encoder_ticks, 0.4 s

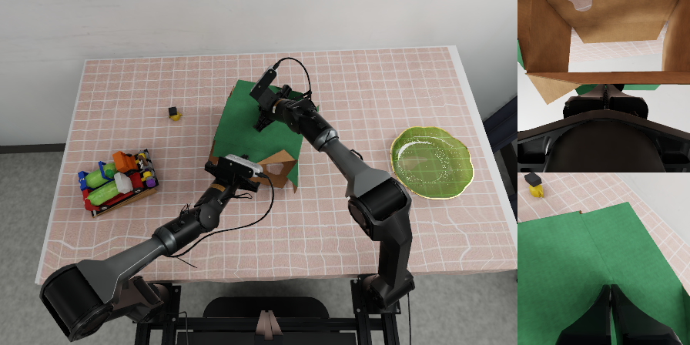R joints 29 118 -101 1 32 -27, 502 -15 157, 59 35 -73, 72 -63 28, 0. L joints -46 83 -42 -59 -20 47, 326 40 177, 79 -42 -44, 46 89 -1, 0. Camera -6 1 915, 37 0 -93, -4 -100 -2
2382,3390,895,2060,2415,1745,0,1527,2991,1570,1374,1825,2582,0

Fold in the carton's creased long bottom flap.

2377,3396,898,2062,2435,1739,0,1536,3114,1633,1673,1692,2261,0
